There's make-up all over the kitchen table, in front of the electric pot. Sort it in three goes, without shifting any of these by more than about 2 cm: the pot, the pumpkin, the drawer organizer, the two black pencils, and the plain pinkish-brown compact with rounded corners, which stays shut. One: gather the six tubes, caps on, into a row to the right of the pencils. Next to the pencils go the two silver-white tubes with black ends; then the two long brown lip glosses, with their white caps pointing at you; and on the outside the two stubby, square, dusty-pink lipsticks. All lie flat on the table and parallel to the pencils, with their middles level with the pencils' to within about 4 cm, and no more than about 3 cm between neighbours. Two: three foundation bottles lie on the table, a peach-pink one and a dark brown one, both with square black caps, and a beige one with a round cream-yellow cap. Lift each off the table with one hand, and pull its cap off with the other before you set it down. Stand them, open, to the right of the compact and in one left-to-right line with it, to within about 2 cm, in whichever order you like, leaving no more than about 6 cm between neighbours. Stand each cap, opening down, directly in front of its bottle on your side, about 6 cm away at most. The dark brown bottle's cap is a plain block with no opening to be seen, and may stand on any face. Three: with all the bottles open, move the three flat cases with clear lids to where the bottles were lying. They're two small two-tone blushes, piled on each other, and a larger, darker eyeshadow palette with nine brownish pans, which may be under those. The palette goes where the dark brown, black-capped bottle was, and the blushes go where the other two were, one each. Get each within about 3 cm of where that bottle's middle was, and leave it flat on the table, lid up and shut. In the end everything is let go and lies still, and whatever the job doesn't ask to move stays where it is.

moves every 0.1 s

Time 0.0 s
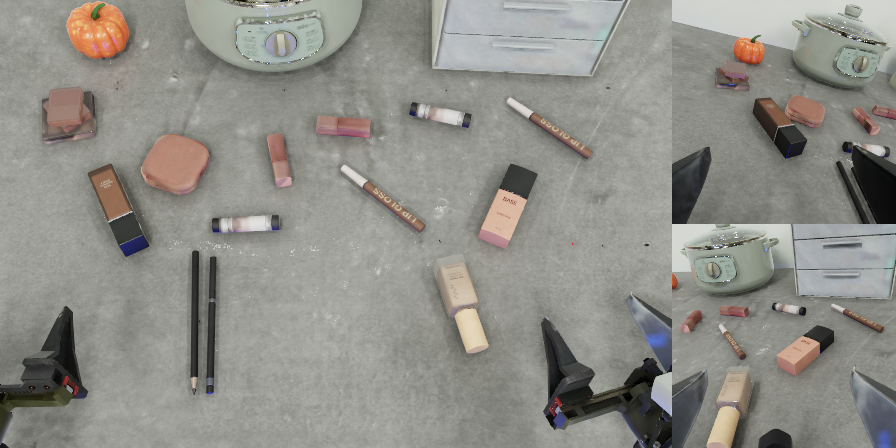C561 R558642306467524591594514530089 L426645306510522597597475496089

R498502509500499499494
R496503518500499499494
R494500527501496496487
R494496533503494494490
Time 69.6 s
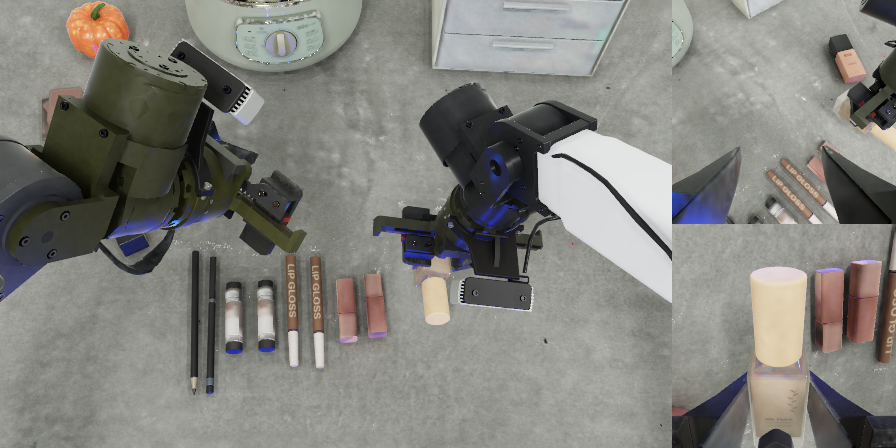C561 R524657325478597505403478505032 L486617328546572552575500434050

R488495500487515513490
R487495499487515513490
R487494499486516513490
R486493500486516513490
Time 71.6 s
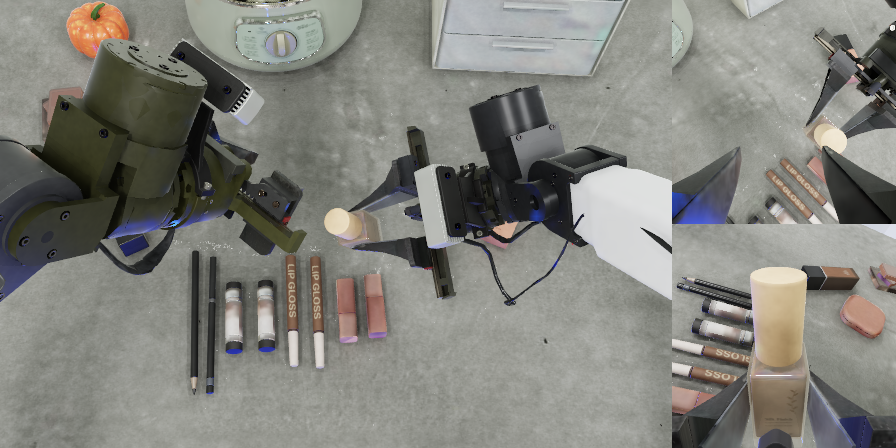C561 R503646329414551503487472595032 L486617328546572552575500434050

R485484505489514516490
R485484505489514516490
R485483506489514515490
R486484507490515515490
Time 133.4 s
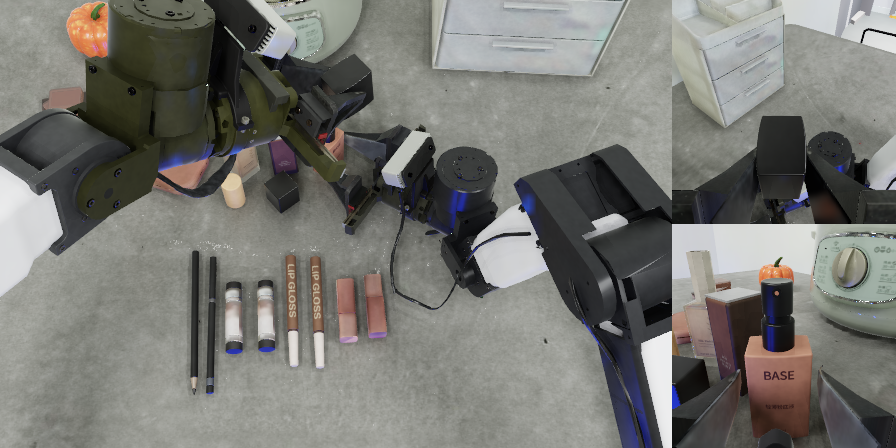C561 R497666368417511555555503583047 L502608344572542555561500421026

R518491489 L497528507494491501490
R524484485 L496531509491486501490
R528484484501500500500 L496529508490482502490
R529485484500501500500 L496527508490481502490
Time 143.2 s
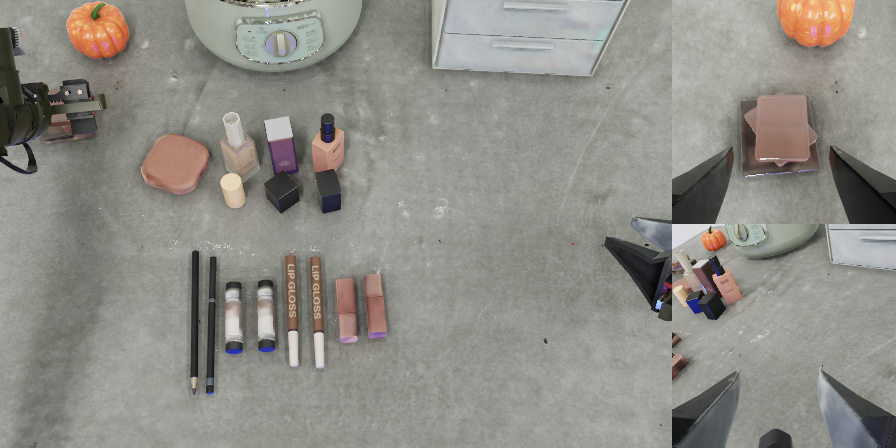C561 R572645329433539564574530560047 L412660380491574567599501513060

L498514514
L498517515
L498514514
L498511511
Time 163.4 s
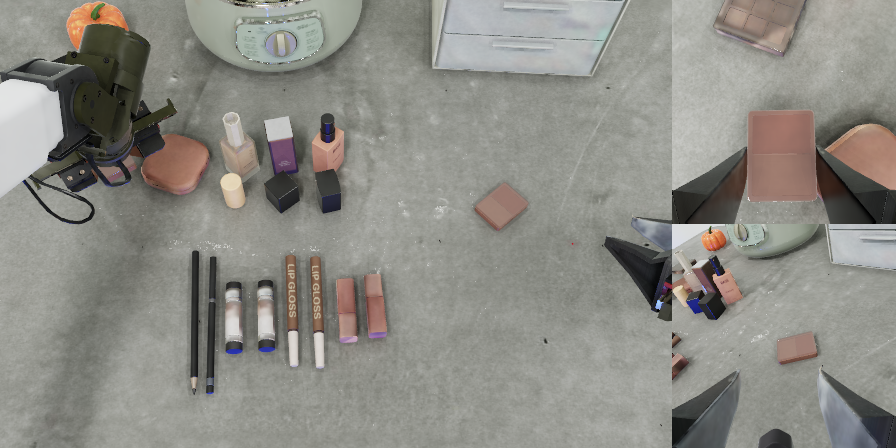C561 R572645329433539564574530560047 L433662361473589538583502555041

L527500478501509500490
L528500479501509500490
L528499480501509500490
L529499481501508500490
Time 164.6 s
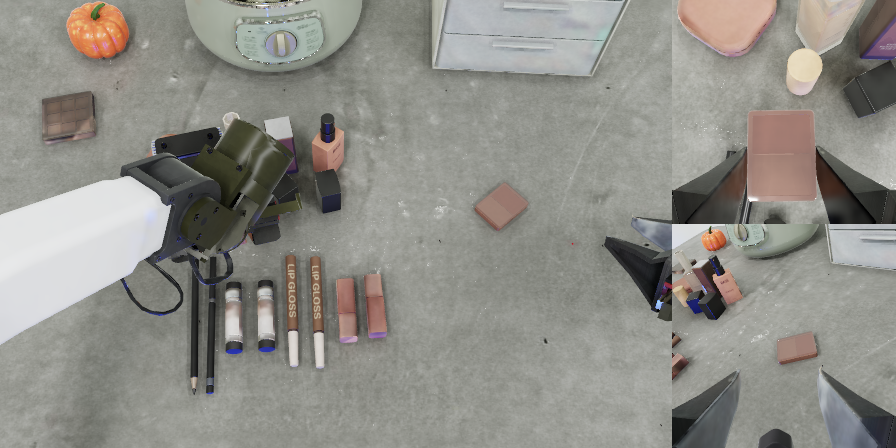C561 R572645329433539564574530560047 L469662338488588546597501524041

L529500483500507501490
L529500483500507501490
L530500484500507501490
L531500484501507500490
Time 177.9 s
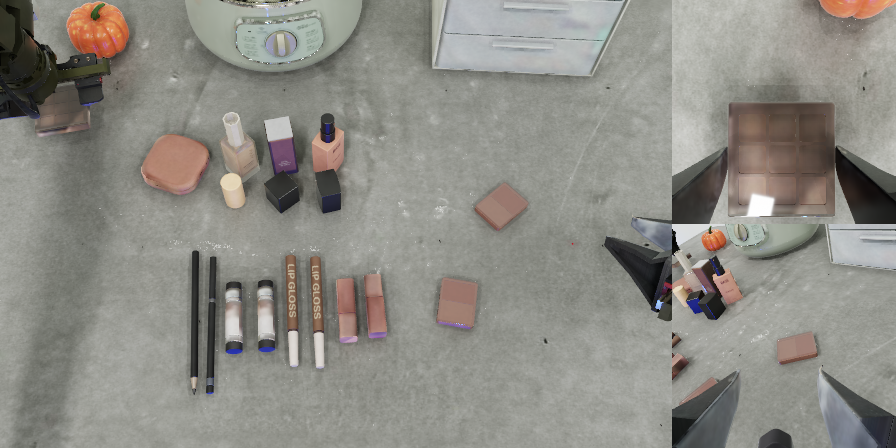C561 R572645329433539564574530560047 L410666384492594534598501522066

L515496478501510500490
L520496474501515500490
L521496472501519500490
L520496472502521500490
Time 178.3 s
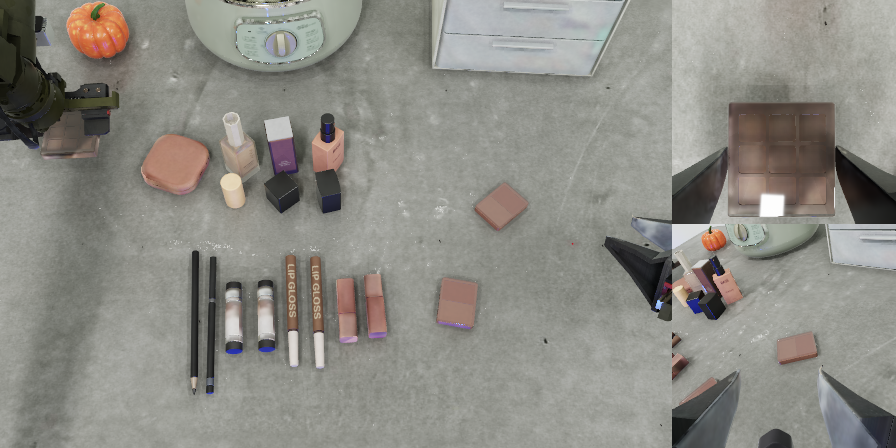C561 R572645329433539564574530560047 L417664373498594535600500504066

L520497472502521500490
L520498472501521500490
L521499471501522500490
L521501470501522500490
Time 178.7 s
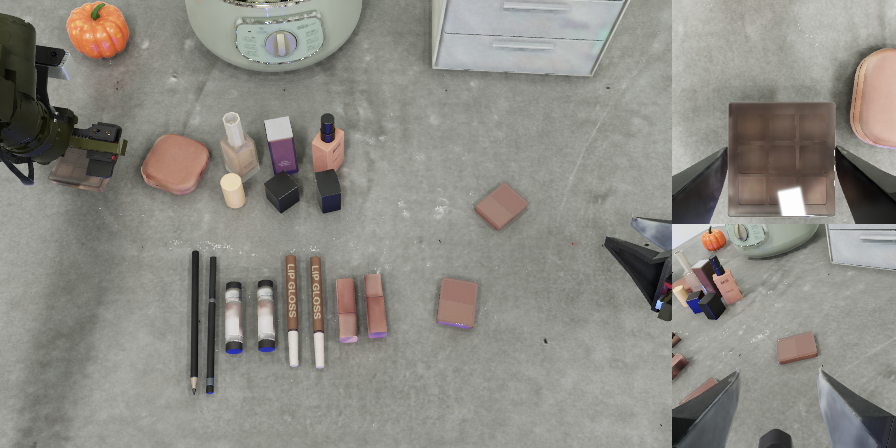C561 R572645329433539564574530560047 L424663362508594534597500478066

L520503471501520499490
L519504474501517499490
L514503482501512499490
L510507488501508500490
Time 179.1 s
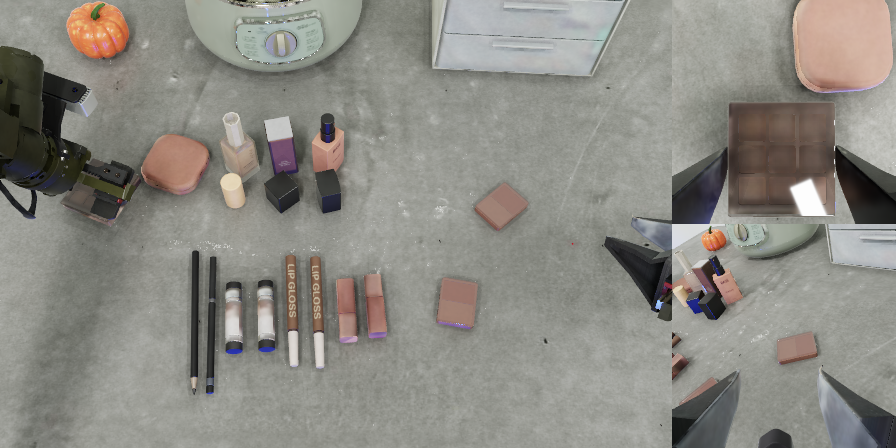C561 R572645329433539564574530560047 L429665353514593533592500460066

L508511490501504500490
L508512491
L506509493501502499490
L503507497
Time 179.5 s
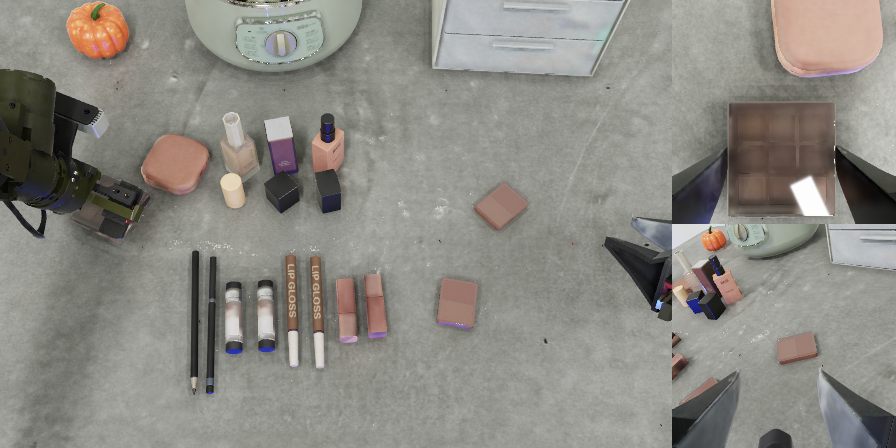C561 R572645329433539564574530560047 L431669350515593533591500458066

L502507499
L503508499
L503509498
L502509498
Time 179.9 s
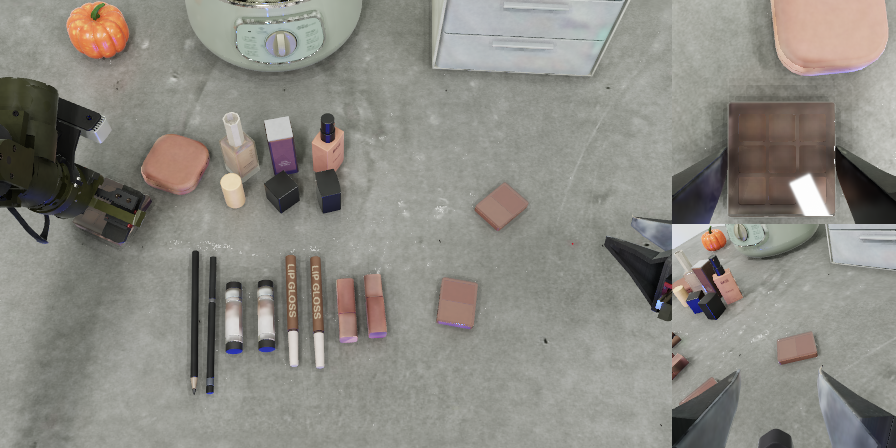C561 R572645329433539564574530560047 L431670350515593533591501458066

L502509499
L502507498499501499514
L502505498499501499513
L502503498499501499510
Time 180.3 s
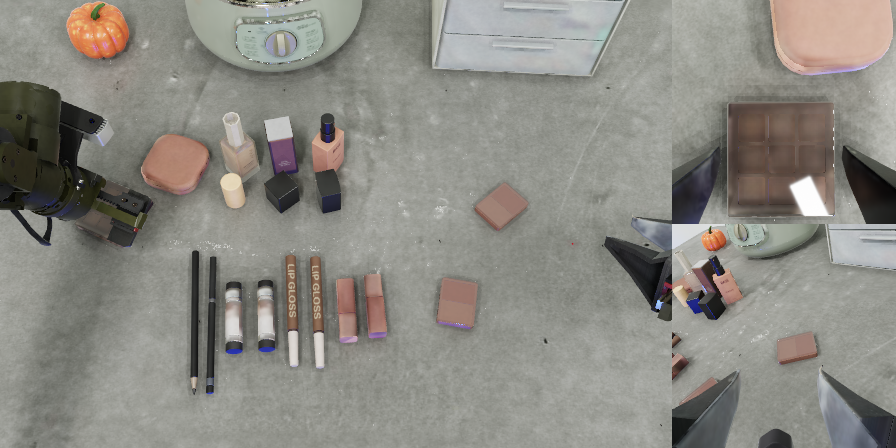C561 R572645329433539564574530560047 L431672351515593533591500458077

L502503498
L502502498
L502502498
L501502498
L501502498
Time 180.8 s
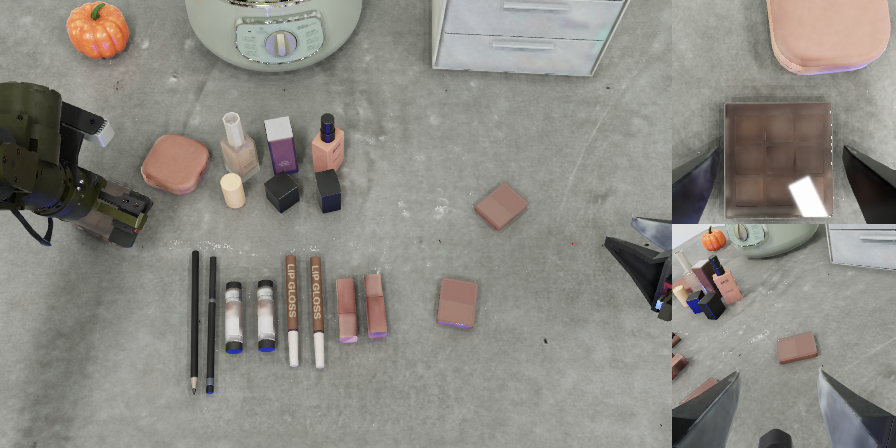C561 R572645329433539564574530560047 L431672350516593533590500457077

L501501498
L500501499
hold
L500496499
L500491499
L499479498
L497468498
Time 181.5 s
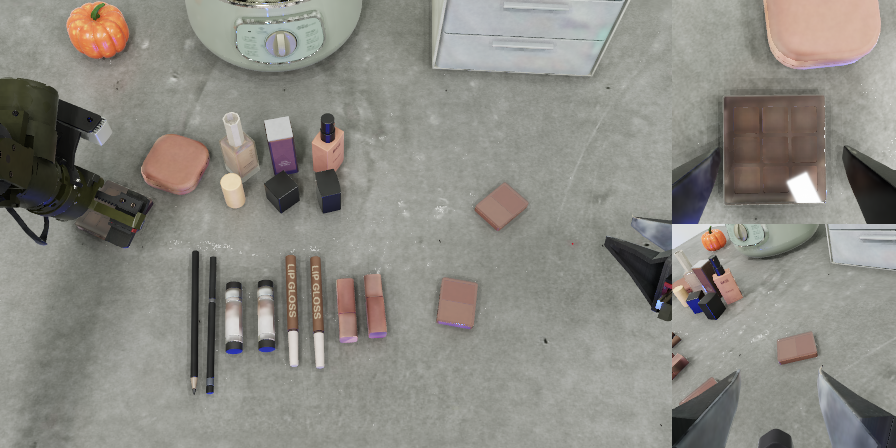C561 R572645329433539564574530560047 L431669349516593532590499457077

L491468491
L485475483
L482480478
L482483475
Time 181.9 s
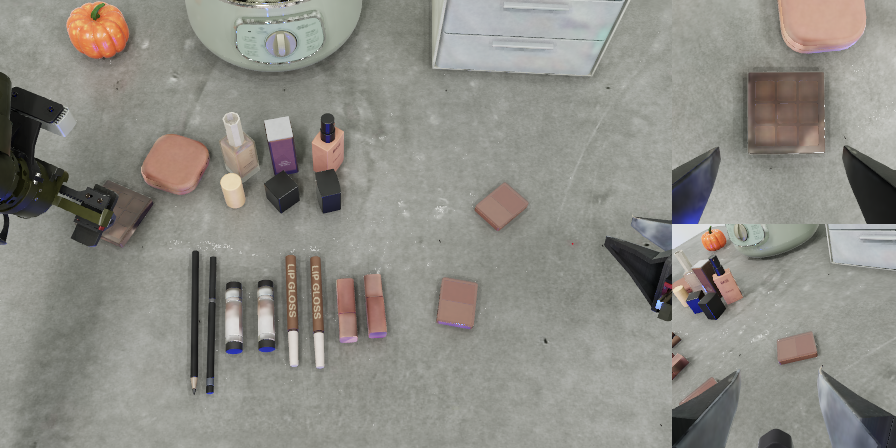C561 R572645329433539564574530560047 L426659343516593533590499457077

L481483475
L481484475
L481485475
L483487476
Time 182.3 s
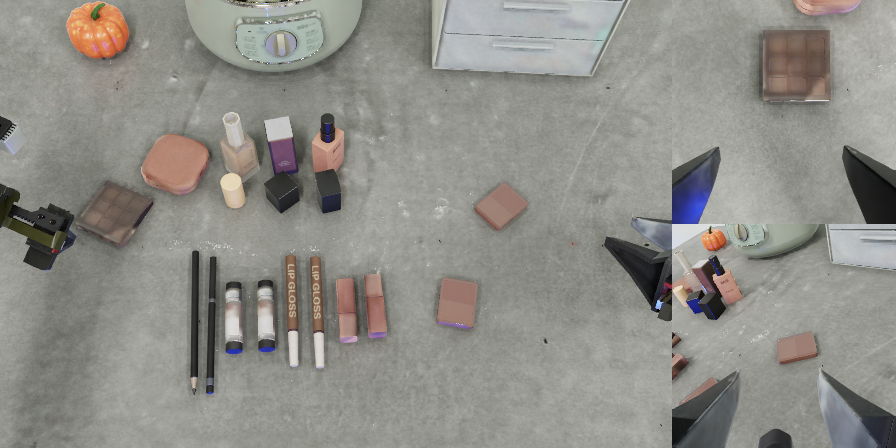C561 R572645329433539564574530560047 L419654335516593533591499458077

L489491483
L491492486
L491492487
L491492487
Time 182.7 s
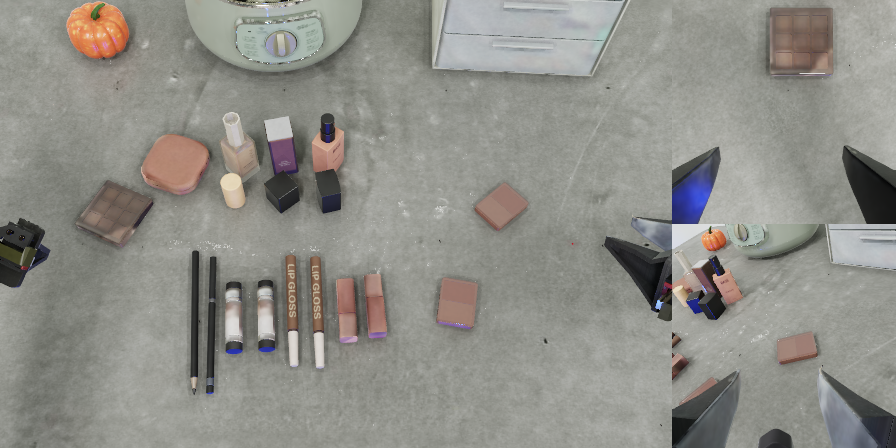C561 R572645329433539564574530560047 L415650329516593533590499457077

L493494489
L495495492
L496496493
L497496493
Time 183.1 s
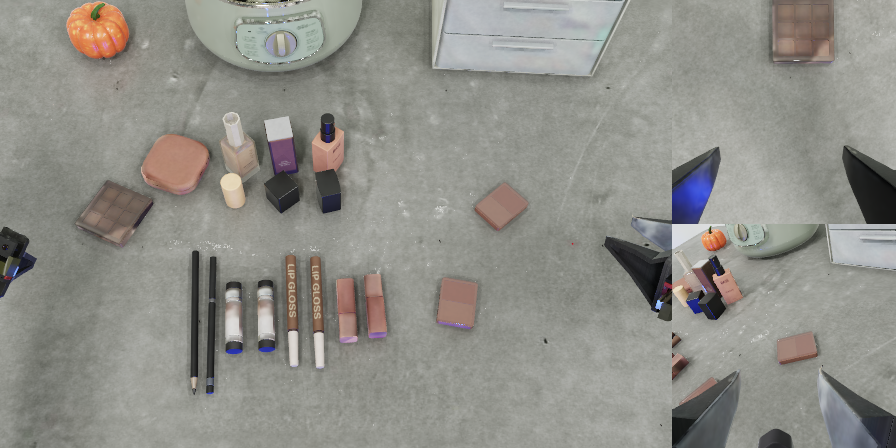C561 R572645329433539564574530560047 L413649326516593533590499457077

L496495493
L496495493
L496496493
L498497496
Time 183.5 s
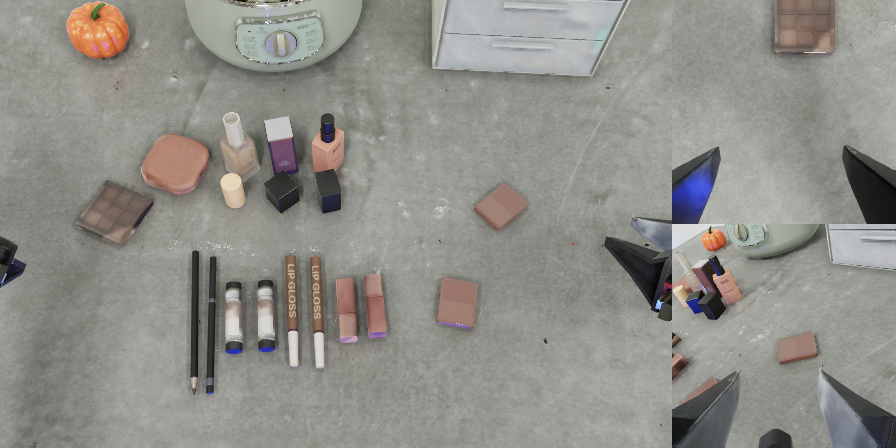C561 R572645329433539564574530560047 L411648324516593533590499457077

L500498498
L501498499
L501498499
L501498499
L501498499
hold
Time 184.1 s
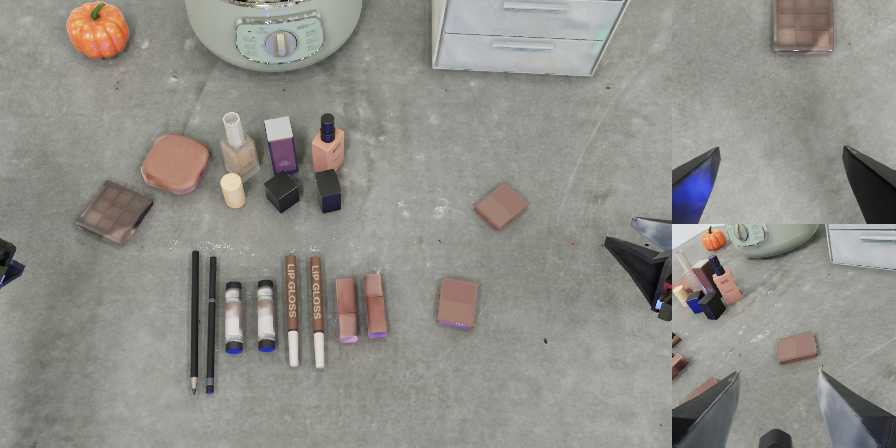C561 R572645329433539564574530560047 L411647324516593533590499457077

hold
hold
hold
hold
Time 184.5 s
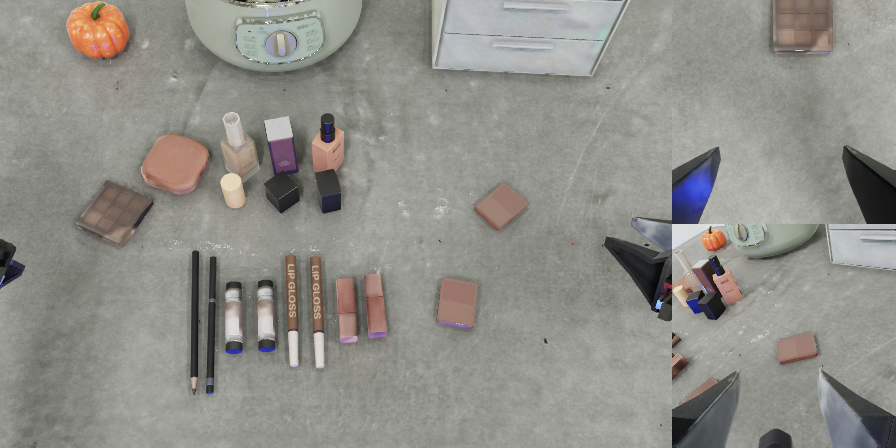C561 R572645329433539564574530560047 L411647324517593533590499457077

hold
hold
hold
hold
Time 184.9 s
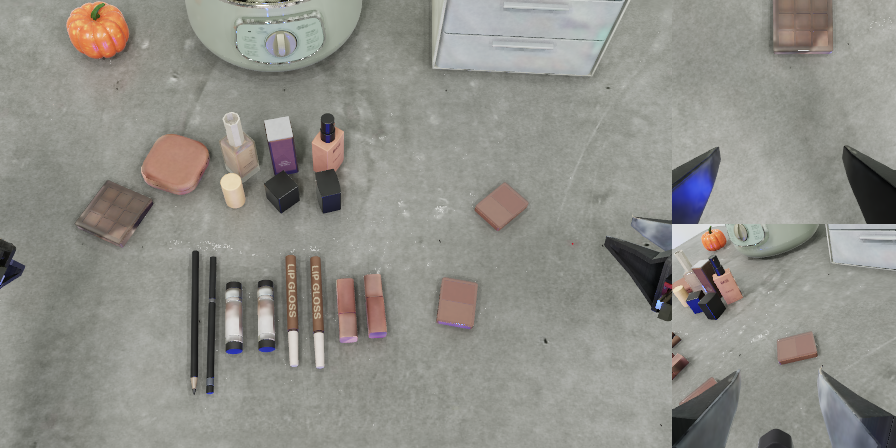C561 R572645329433539564574530560047 L411647324517593533590499457077

hold
hold
hold
hold
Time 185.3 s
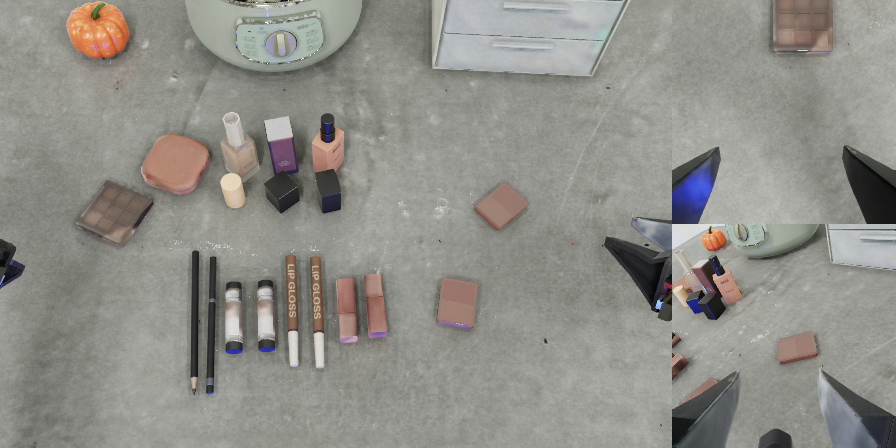C561 R572645329433539564574530560047 L411647324517593533590499457077

done
